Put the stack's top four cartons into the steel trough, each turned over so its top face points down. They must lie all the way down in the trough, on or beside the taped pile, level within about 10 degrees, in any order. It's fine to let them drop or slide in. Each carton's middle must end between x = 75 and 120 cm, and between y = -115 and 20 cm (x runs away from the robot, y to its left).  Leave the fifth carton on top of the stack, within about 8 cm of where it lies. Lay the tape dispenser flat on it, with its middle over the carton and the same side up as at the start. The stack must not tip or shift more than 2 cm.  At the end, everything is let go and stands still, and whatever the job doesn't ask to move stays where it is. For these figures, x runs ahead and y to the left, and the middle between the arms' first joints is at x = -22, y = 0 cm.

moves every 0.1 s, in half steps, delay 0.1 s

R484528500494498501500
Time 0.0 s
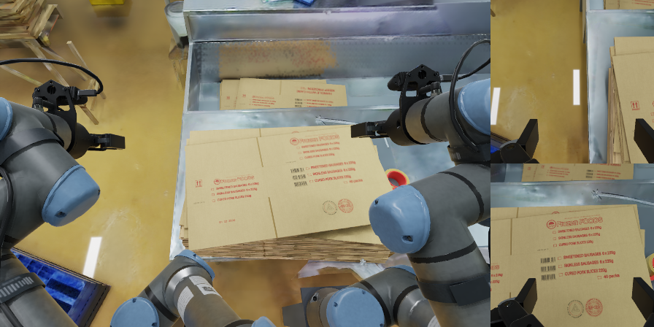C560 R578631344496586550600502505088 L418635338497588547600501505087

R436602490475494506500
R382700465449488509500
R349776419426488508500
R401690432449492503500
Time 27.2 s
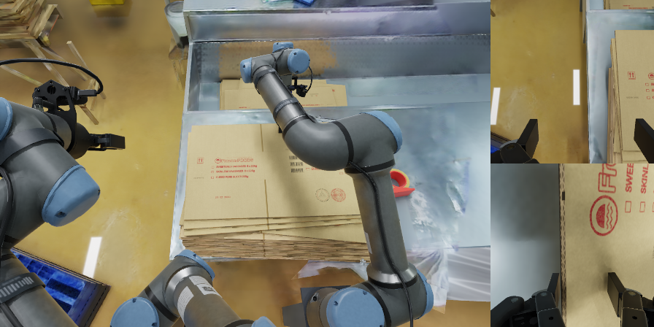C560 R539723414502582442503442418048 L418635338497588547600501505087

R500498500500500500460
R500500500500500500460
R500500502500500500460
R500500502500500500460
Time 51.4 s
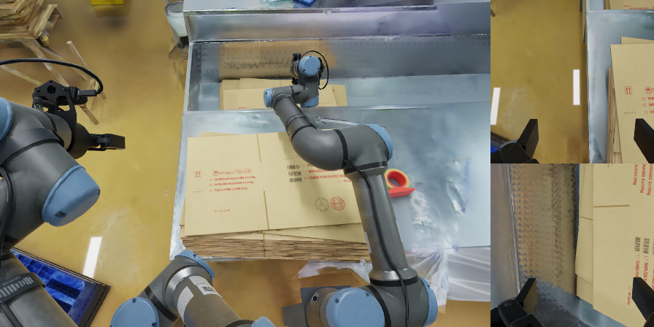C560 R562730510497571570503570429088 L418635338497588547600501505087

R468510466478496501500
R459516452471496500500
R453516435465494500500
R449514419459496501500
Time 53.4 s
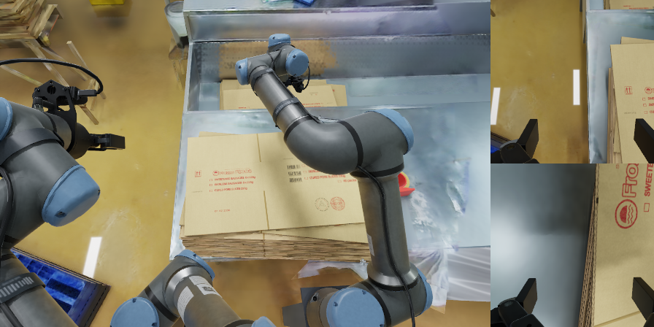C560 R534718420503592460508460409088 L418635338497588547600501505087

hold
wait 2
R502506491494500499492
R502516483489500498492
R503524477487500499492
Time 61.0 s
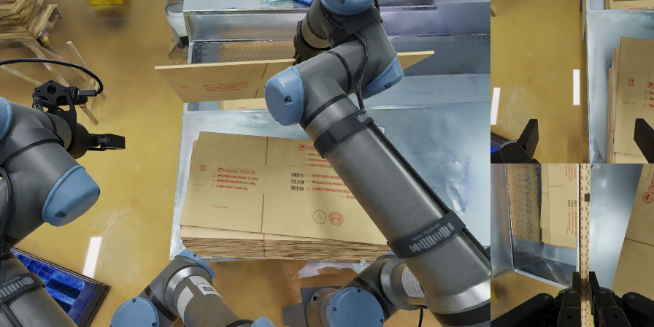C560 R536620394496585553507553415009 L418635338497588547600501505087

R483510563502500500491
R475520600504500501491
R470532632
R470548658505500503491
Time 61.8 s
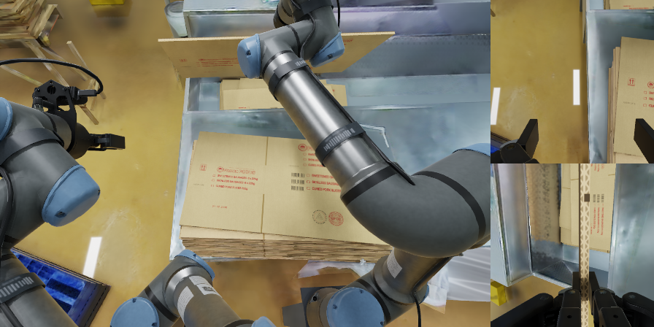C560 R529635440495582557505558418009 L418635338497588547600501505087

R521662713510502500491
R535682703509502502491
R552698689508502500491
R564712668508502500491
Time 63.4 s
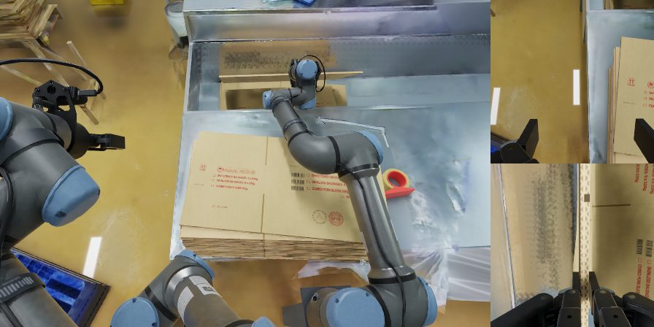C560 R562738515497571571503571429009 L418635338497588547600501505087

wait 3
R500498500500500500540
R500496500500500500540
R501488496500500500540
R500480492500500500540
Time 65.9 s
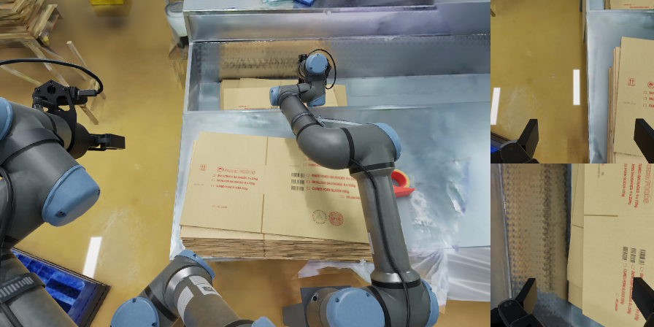C560 R573729505499575566505566425088 L418635338497588547600501505087

R701464363469498489500
R711462324465496489500
R713462287461496492500
R700462250458496497500
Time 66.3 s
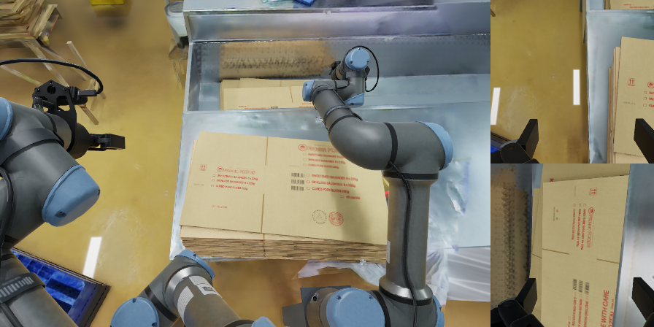C560 R609725478504588548511547412088 L418635338497588547600501505087

R623472335473498500500
R605474319474498502500
R604480278470496505500
R590480306477496505500
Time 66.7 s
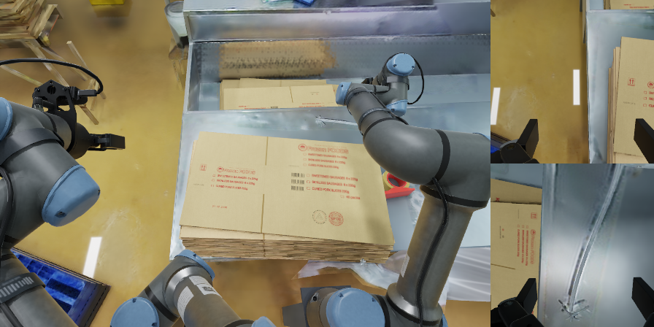C560 R634721440504596528513527405088 L418635338497588547600501505087

R566480311479496509500
R554486283476496512500
R556482217469498515500
R529486252475498516500
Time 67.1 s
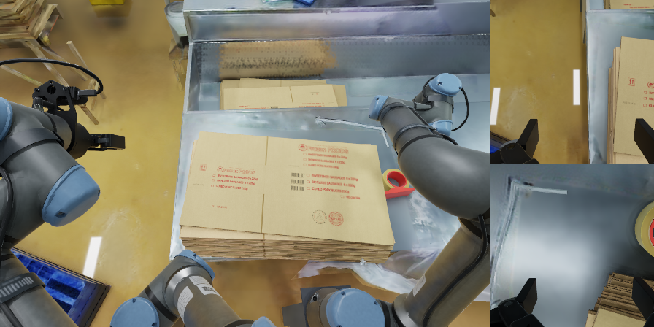C560 R648718398497599511514511402088 L418635338497588547600501505087

R512492295481498515500
R501492346488498511500
R498494406493498506500
R499494459
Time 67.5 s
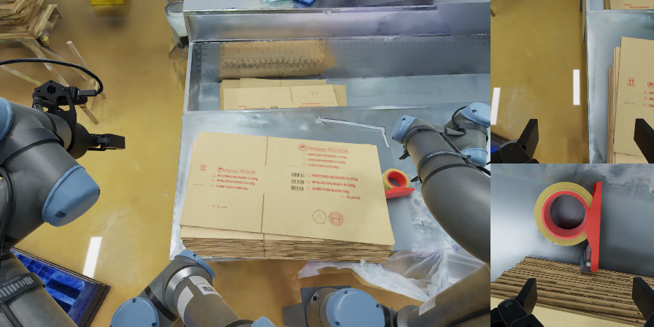C560 R650717362489599499515500401088 L418635338497588547600501505087

R502496491
hold
hold
hold
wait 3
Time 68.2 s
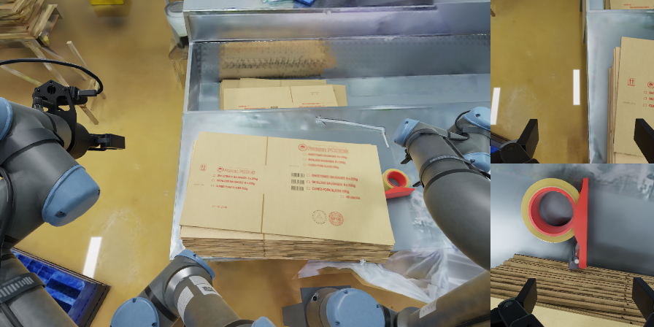C560 R650717359488599498515500401088 L418635338497588547600501505087

hold
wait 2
R498512498500500500489
R496524499500500500489
R493534497500500500489
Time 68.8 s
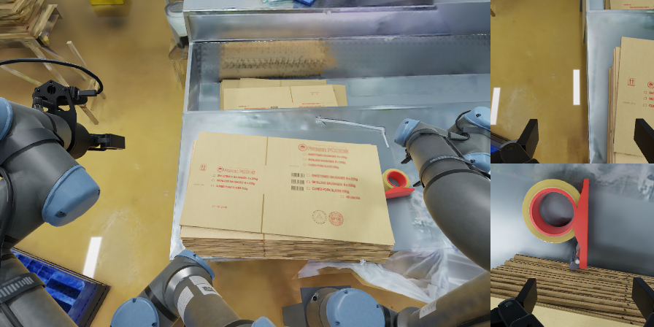C560 R650718359488599498515500401083 L418635338497588547600501505087

R493536497
R493536497
R493538497
R493534497
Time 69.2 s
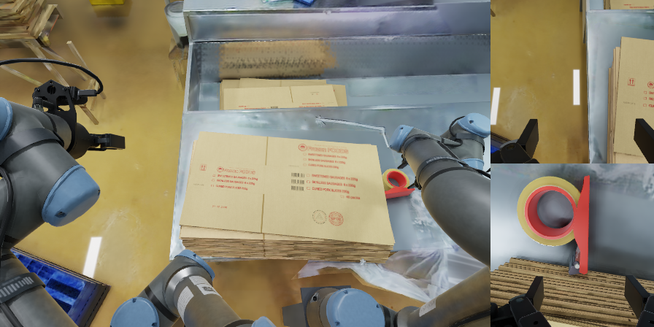C560 R649723359488599499515500401077 L418635338497588547600501505087

R493534497498500500488
R493534497498500500488
R493538497498498500489
R493538495
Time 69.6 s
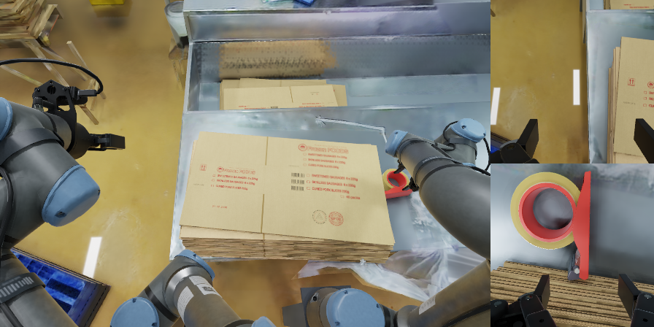C560 R649729359488599498515500401065 L418635338497588547600501505087

R493536495
R491536496
R493534497
R493534497500500500489
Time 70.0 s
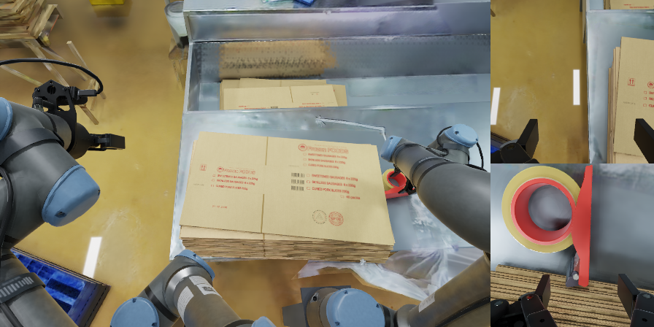C560 R648735358488599498516500401065 L418635338497588547600501505087

R493534497500500500489
R493536497500500502489
R493538497
R493538495
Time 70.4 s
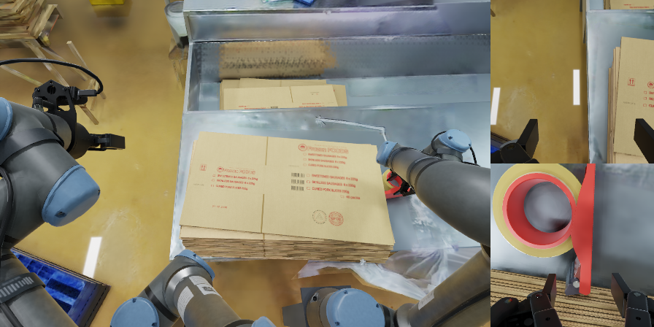C560 R647741358488599498516500401054 L418635338497588547600501505087

R493536495
R493534495
R493526497
R495520497
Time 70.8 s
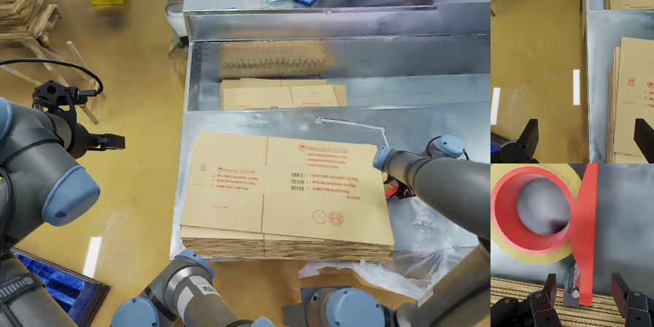C560 R646747357488599498516500401054 L418635338497588547600501505087

R496516499
R496516499
R496516499
R496516499
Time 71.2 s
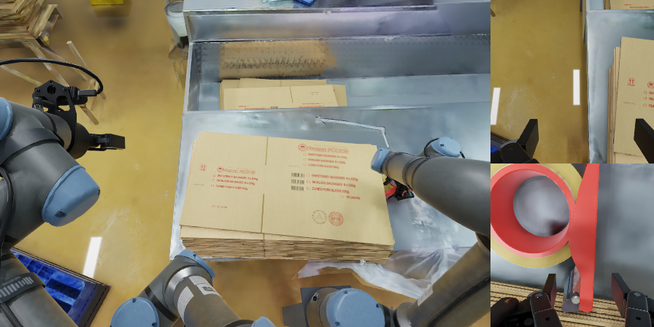C560 R646749358488599499516501401054 L418635338497588547600501505087

R495518497
R495520497
R493526497
R493530497
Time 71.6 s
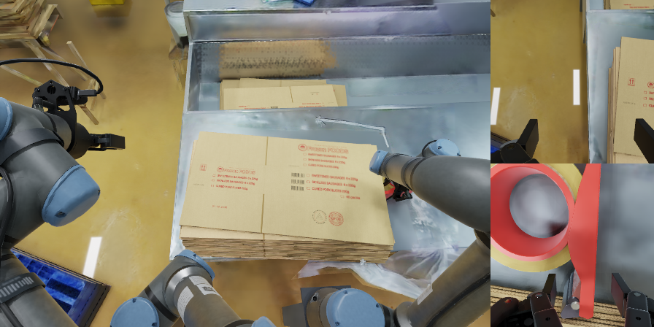C560 R645751357488599499516501401054 L418635338497588547600501505087

R493532497
R493532497
R502520500498498500492
R508510498498498500492
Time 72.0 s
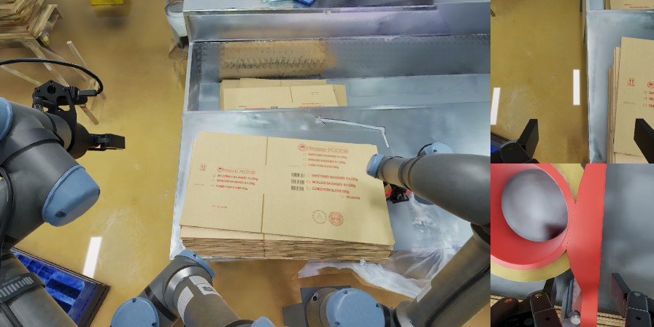C560 R645756357488599498516500401054 L418635338497588547600501505087

R512502499500500500484
R508502498500500500491
R504502499500500500460
R500502498498500500461
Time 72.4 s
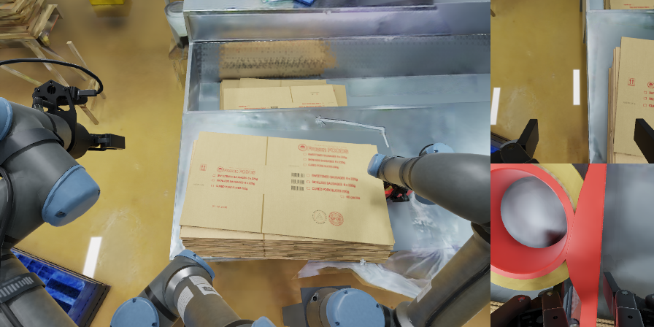C560 R647756357488599498517500401038 L418635338497588547600501505087

R500504498500500500462
R500504498500500500476
R500504500500500500479
R498504498498500500479
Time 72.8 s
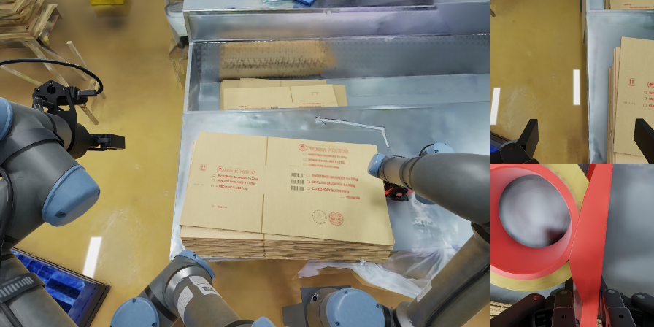C560 R647756358488599498517501401021 L418635338497588547600501505087

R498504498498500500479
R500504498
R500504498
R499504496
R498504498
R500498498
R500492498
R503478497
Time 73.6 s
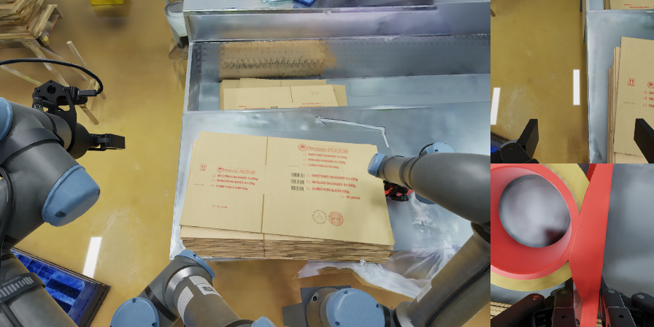C560 R647756357488599498517500401021 L418635338497588547600501505087

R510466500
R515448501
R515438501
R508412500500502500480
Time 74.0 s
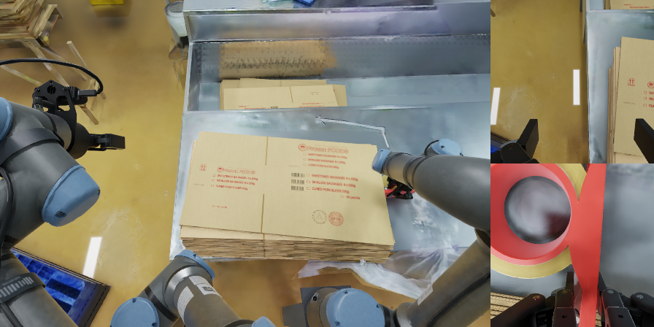C560 R648750357488599498517500401020 L418635338497588547600501505087

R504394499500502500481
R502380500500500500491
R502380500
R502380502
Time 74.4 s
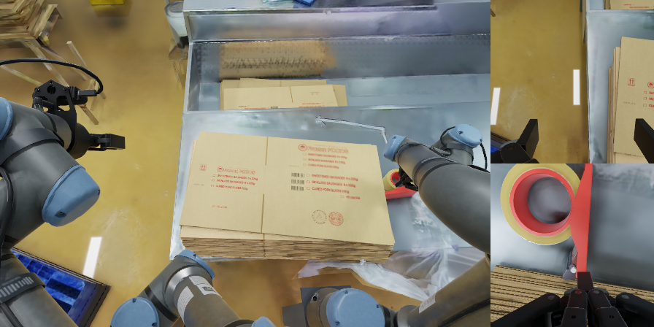C560 R649730357488599497517499401000 L418635338497588547600501505087

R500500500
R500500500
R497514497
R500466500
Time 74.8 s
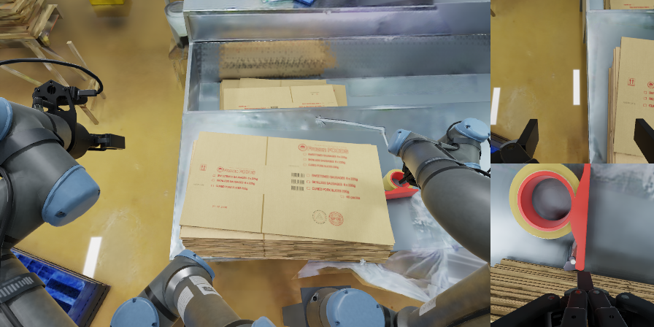C560 R649724357488599498517500401000 L418635338497588547600501505087

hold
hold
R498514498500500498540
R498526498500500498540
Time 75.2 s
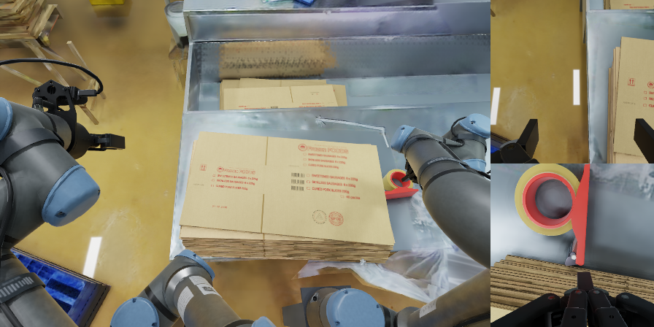C560 R649722357488599498517500401000 L418635338497588547600501505087

R498534500501502496540
R498534500501502496540
R496534501501502496534
R496530499499500496523
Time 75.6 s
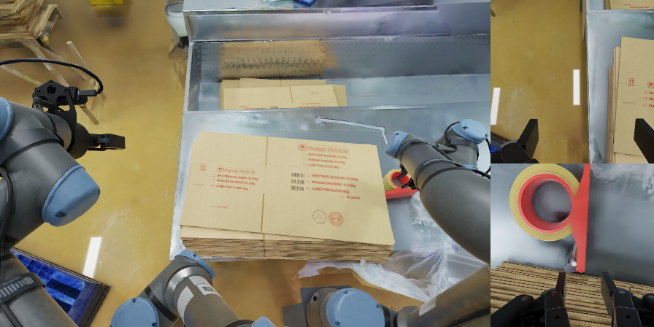C560 R649728357490600498516500401041 L418635338497588547600501505087

R496530501499500496511
R498530500499502496500
R498534500501502496500
R496532499
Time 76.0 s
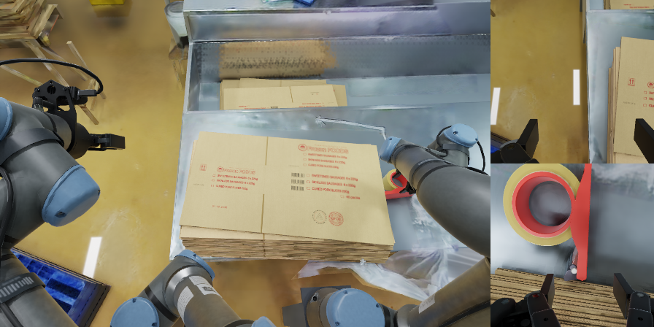C560 R649733357493600498515499401058 L418635338497588547600501505087

R496534499501500496500
R496530501
R498530500501502494500
R496530501
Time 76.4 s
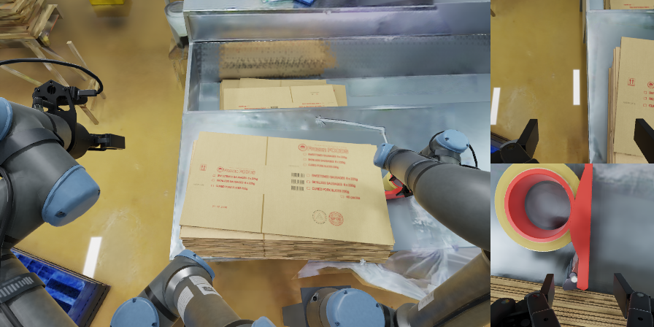C560 R648739357495600499515500401058 L418635338497588547600501505087

R496534499501502494500
R496534499
R498534498501502496500
R498530500
